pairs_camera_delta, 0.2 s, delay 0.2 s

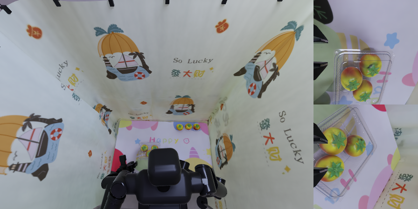R 3 471 1269, -57 -19 80, 66 -68 31, 39. L -198 533 1233, 37 -4 93, 90 -23 -37, 31. Camera 1454, -2 -44 -90

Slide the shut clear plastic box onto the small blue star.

R: position x=+15 y=+22 z=+4 rotation rx=-1.8 ry=+5.0 rz=+7.9 grip=+61 | L: position x=+0 y=+0 z=+0 rotation rx=+0.0 ry=+0.0 rz=+0.0 grip=+1
